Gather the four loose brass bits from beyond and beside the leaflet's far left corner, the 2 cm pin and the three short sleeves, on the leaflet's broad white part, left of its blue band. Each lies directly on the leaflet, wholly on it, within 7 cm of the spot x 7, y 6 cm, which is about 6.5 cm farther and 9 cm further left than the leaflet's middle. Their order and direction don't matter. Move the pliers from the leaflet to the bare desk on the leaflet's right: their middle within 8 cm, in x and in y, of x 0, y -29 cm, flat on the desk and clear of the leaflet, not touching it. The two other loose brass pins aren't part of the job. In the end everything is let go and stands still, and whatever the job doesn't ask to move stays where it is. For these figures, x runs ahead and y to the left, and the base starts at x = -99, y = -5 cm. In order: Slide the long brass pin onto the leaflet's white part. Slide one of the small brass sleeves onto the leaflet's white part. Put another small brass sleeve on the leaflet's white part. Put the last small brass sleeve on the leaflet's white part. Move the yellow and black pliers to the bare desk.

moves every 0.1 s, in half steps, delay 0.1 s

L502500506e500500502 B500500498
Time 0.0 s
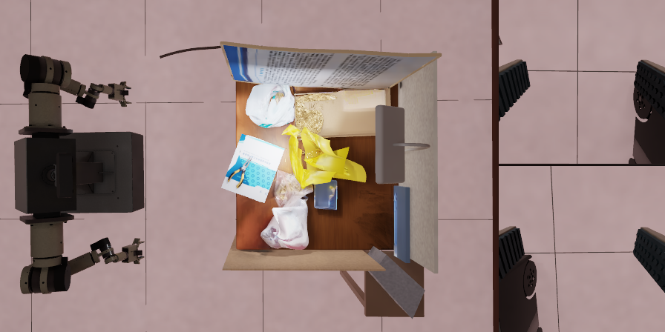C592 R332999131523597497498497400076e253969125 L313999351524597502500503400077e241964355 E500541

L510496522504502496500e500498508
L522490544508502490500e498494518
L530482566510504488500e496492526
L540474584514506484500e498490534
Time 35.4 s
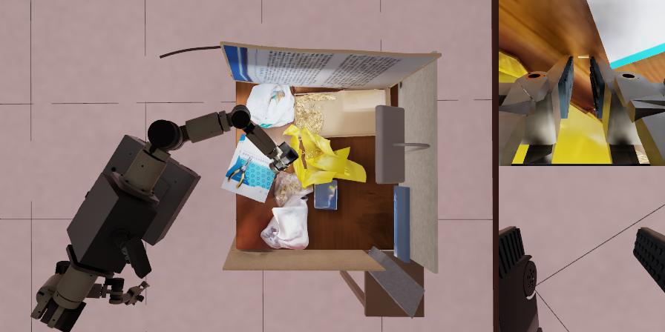C592 R333999071517597485444497417076e263969108 L534996261523595523429500571013e481905294 E547562

L500502502500500500495
L500500500500500500495
L500500500500500500495
L500502500500500500495
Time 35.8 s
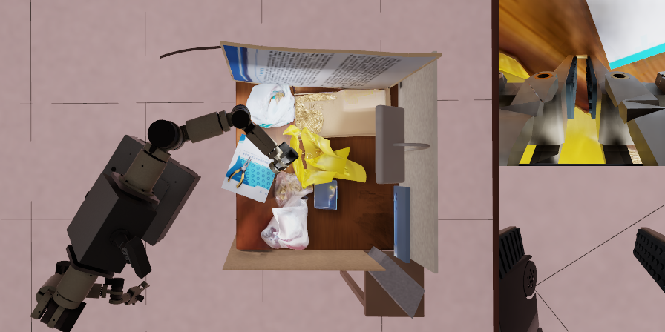C592 R333999071517597485444497417076e263969108 L534996262523594523429500571007e481905294 E547562

L500502500500500500495
L500500500500500500509
L498494500
L496490498
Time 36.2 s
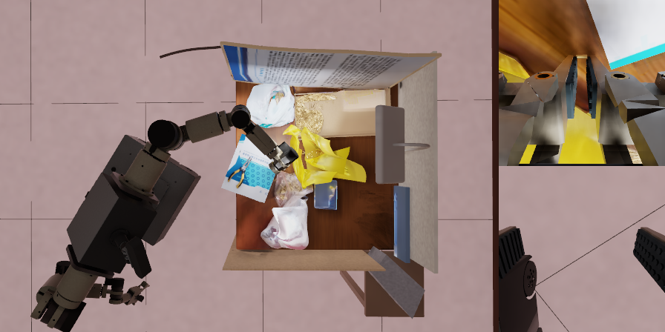C592 R333999071517597485444497417076e263969108 L534995262523594523429500571007e481904294 E547562

L497488496
L497488496
L498494498
hold
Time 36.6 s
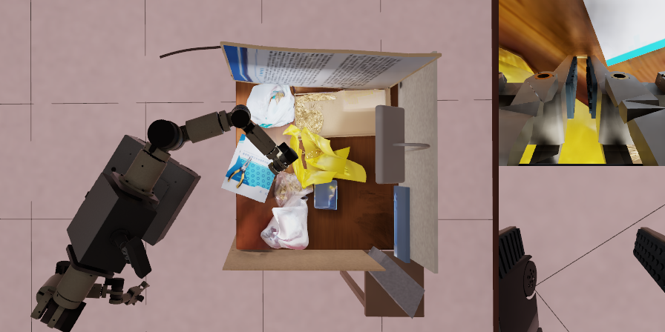C592 R333999071517597485444497417076e263969108 L533993261523594523429500571007e481903295 E547562

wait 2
L494500501
L487500505
L471498509
L456496513
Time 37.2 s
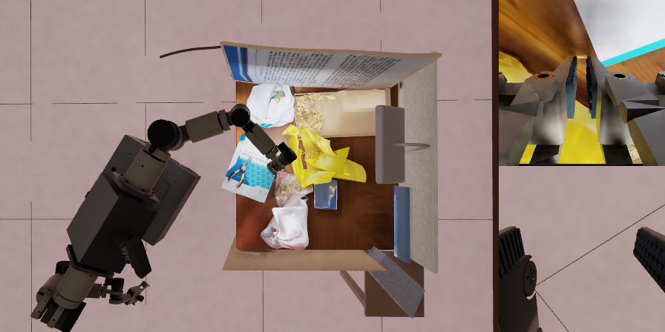C592 R333999071517597485444497417076e263969108 L529993262523594523429500571007e480903298 E547562

L450498516
L446498518
L460504513
L475512509
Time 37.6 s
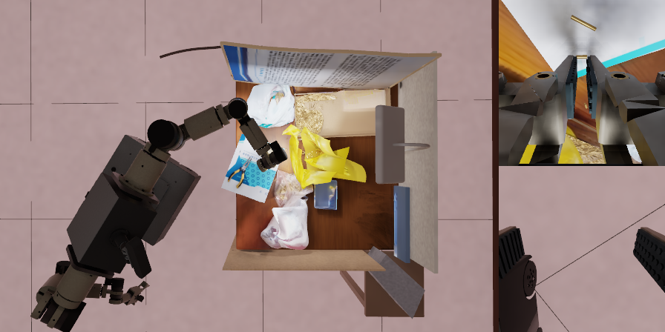C592 R333999071517597485444497417076e263969108 L519993265524594523429501571008e478904304 E547562

L485514504
L496514502
L498508502500500502514
L500502500500500502508
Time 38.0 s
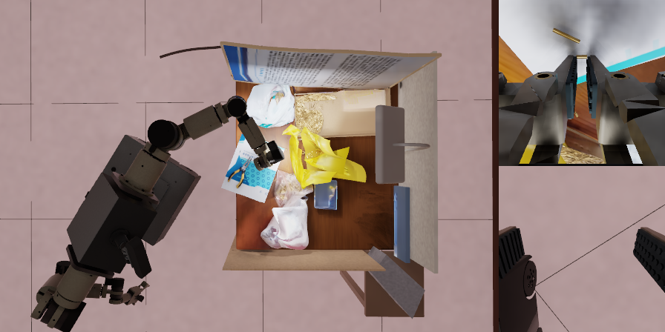C592 R333999071517597485444497417076e263969108 L517995266523595523429500571009e477905305 E547562

hold
hold
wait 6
L502488498500510500500
L504476497500522500500
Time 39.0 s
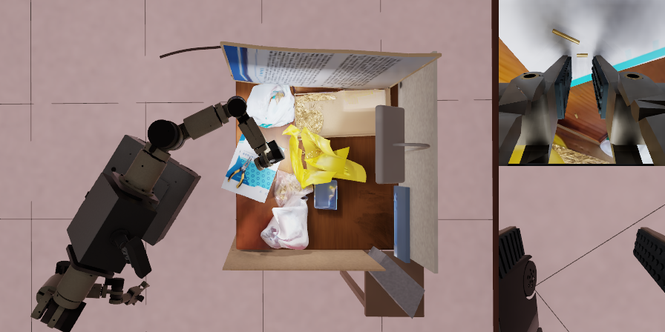C592 R333999071517597485444497417076e263969108 L517994266523595522431500572017e477904306 E547562

L520480498500556502508
L536488500500584504508
L536494504500588504506
L534498504500588504500
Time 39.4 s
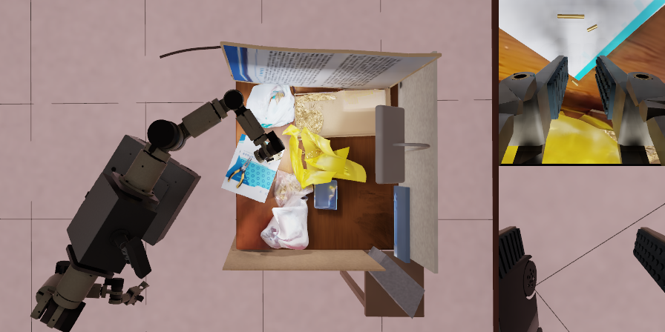C592 R332999071517597485444497417076e262969108 L523991264529595508475499597023e473904313 E547562

L536502506500586504500
L534504506500580504500
L520502504500548502500
L518510504500522500500
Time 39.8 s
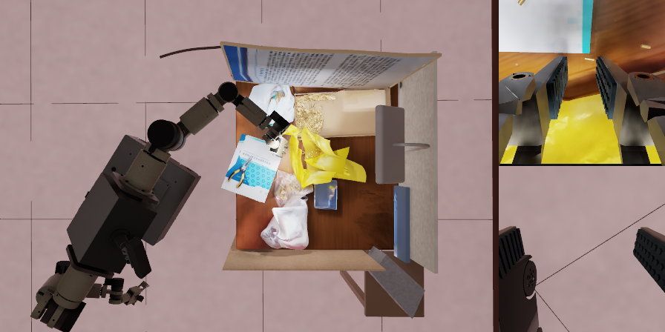C592 R332999071517597485444497417076e263969108 L530991265526596489539500592023e469905320 E547562

L522518503500522502500
L512510503500512502500
hold
hold
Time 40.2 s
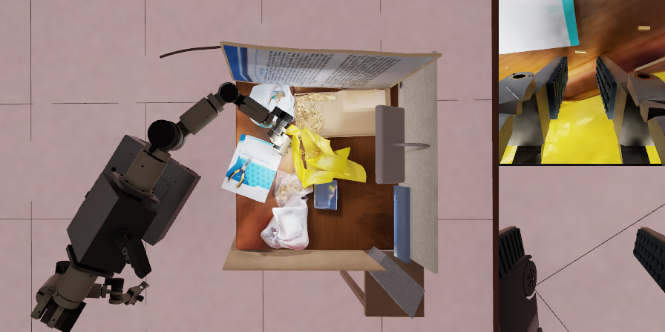C592 R332999071517597485444497417076e263969108 L533993265524596487548500588023e469906320 E547562

hold
L500506500500498500495
L500512500500496500495
L500514500500496500495
L502514498
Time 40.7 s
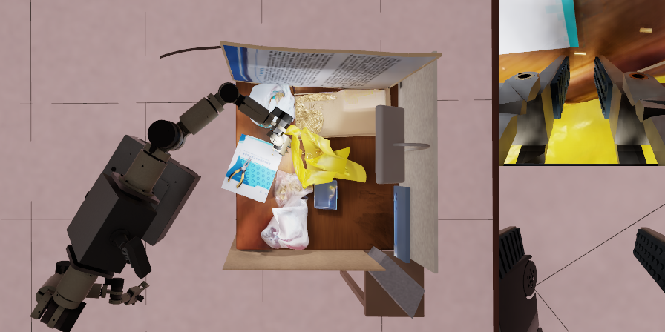C592 R332999071517597485444497417076e263969108 L533994265524596487546500589020e469906320 E547562

L502510498
L500506500
L498504502
hold
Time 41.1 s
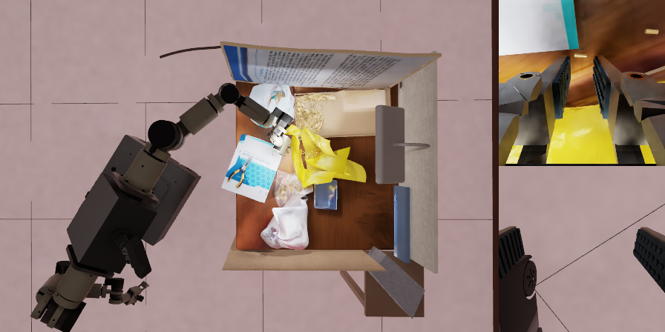C592 R332999071517597485444497417076e263969108 L534996265525596487545500589019e469906319 E547562

hold
hold
L498502500500500500495
L500502500500500500495
L500500500500500500495
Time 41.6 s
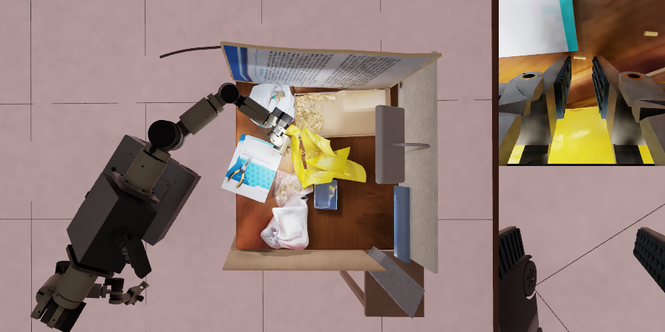C592 R332999071517597485444497417076e263969108 L534996265525596487545500589016e469906319 E547562

L500500500500500500495
L500502500500500500495
L500502500500500500495
L500500500500500500495
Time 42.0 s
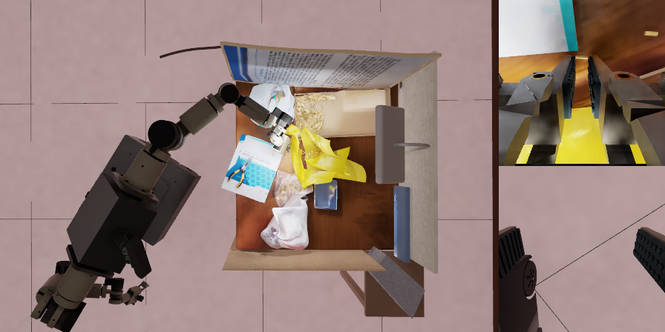C592 R332999071517597485444497417076e263969108 L534996265525596487545500589009e469906319 E547562

L500500500500500500495
L500500500500500500495
L500500500500500500495
L498496500500500500509
L496490502
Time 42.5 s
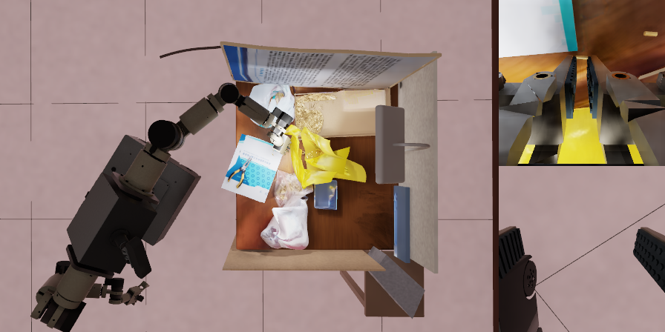C592 R332999071517597485444497417076e263969108 L533996265525596487545500589008e469906320 E547562

L498486502
L498486500
L498494500
hold
